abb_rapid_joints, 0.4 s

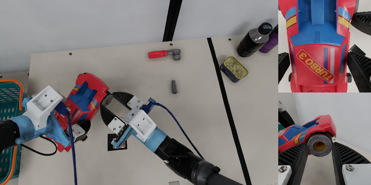R joints 42 92 -34 -2 -47 0, 337 25 186, 72 69 -10, 69 -73 -1, 39. L joints -14 78 -63 -25 52 46, 323 137 175, 39 -42 -82, -74 -68 0, 94. Camera 169 -44 723, 33 -3 -94, -11 -99 -1
T_ROB_R: MoveAbsJ [42.3,91.7,-34.4,-1.6,-47.5,0.3], vmax, fine, tool0;
T_ROB_R: g_MoveTo 39.1;
T_ROB_L: MoveAbsJ [-13.7,78.0,-62.9,-25.5,52.3,46.5], vmax, fine, tool0;
T_ROB_L: g_MoveTo 94.0;

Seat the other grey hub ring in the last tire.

T_ROB_R: MoveAbsJ [41.9,93.4,-34.3,-2.7,-50.3,0.1], vmax, fine, tool0;
T_ROB_R: g_MoveTo 26.2;
T_ROB_L: MoveAbsJ [-13.1,78.4,-63.4,-25.8,53.0,47.2], vmax, fine, tool0;
T_ROB_L: g_MoveTo 53.2;
